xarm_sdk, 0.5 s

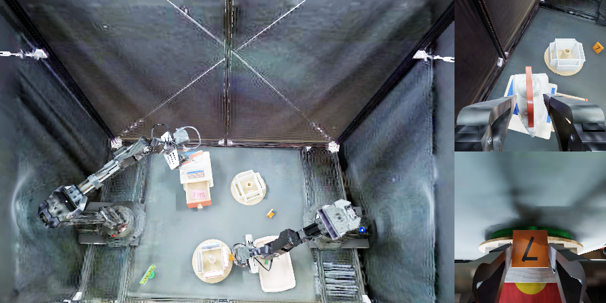R -136 -48 40, -10 76 -64, -99 -14 -1, 37. L 240 161 283, 25 -59 -76, -93 -38 -1, 33. Camera -224 9 1256, 44 -1 -90, 1 -100 2
right.set_servo_cartesian([-136.2, -48.2, 39.8, -179.4, 50.0, -81.4])
right.set_gripper_position(516)
left.set_servo_cartesian([240.2, 161.2, 282.5, -179.5, -40.1, -68.1])
left.set_gripper_position(460)

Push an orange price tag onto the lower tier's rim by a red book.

right.set_servo_cartesian([-137.5, -44.1, 40.4, -180.0, 50.6, -81.6])
right.set_gripper_position(0)
left.set_servo_cartesian([240.2, 161.3, 282.4, -179.5, -40.1, -68.0])
left.set_gripper_position(472)
